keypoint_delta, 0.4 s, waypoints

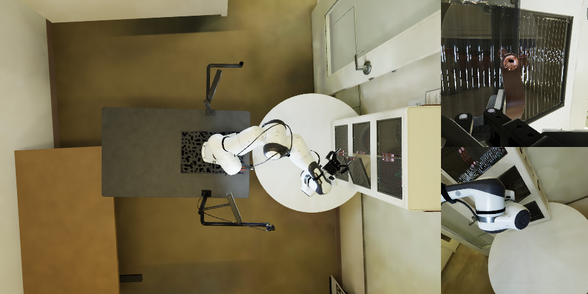R 747 1605 -77, 73 8 67, -68 0 74, 89. Camera 2016, -1 100 -2, 100 1 0

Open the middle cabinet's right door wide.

R469499491496499512489497505
